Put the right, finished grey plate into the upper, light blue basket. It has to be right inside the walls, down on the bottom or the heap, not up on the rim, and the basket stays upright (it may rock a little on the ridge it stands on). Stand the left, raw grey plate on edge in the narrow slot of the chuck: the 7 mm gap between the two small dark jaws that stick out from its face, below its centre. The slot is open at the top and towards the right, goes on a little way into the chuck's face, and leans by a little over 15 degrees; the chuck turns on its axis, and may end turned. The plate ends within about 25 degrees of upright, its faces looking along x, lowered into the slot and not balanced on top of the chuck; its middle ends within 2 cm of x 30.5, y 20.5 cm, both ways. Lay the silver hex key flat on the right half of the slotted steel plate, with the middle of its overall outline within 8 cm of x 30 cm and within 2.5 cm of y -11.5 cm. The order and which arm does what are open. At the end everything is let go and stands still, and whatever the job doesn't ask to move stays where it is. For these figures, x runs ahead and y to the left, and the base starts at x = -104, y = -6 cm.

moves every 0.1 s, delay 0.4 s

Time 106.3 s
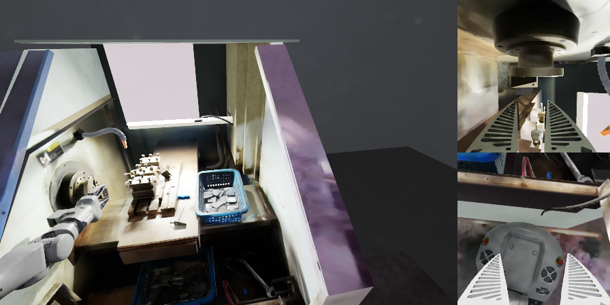C531 R523717288494598519596501527119e543599202 L363638405482525595496403525052e387569256 E500530

L501508496
L500502499
hold
hold
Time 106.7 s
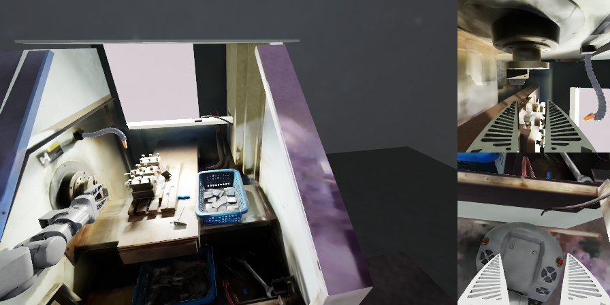C531 R523717288494598519596501527119e543599202 L366635399483527595496404527052e384565247 E500530

hold
hold
hold
hold
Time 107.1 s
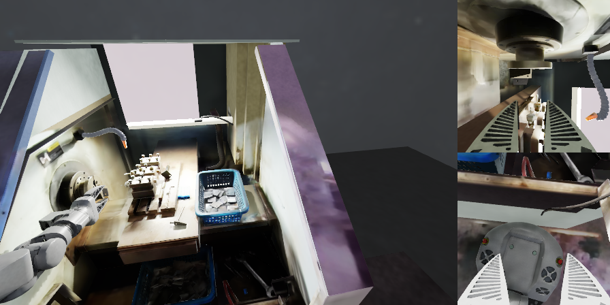C531 R523717288494598519596501527119e543599202 L366635399483527595496404527052e384565247 E500530

hold
hold
hold
hold
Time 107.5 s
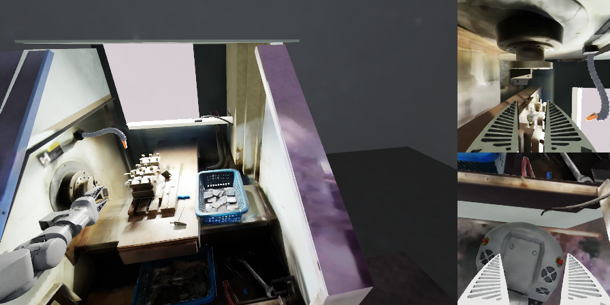C531 R523717288494598519596501527119e543599202 L366635399483527595496404527052e384565247 E500530

hold
hold
hold
hold
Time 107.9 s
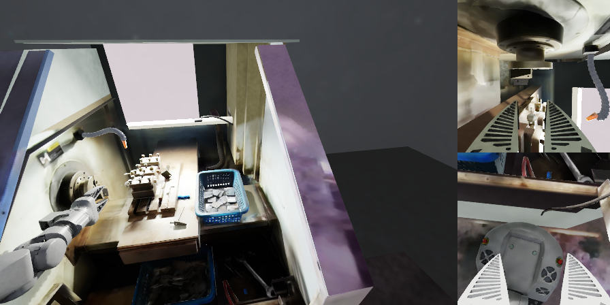C531 R523717288494598519596501527119e543599202 L366635399483527595496404527052e384565247 E500530

done
